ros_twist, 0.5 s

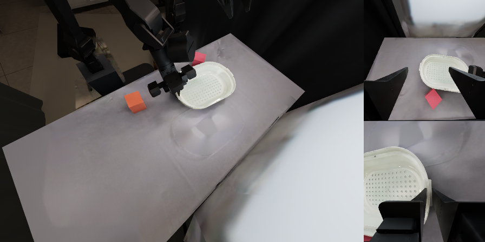R 391 -31 56, 39 13 -91, -21 -95 -23, 9. L 352 245 265, 74 -2 -67, -1 -100 2, 86. Camera 584 -209 441, -20 29 -94, 62 78 11

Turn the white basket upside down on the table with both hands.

right_twist: {linear: {x: 0.014, y: -0.005, z: -0.002}, angular: {x: 0.00, y: -0.01, z: 0.15}}
right_gripper: {position: 0.000}
left_twist: {linear: {x: 0.000, y: 0.000, z: 0.000}, angular: {x: 0.00, y: 0.00, z: 0.00}}
left_gripper: {position: 0.086}
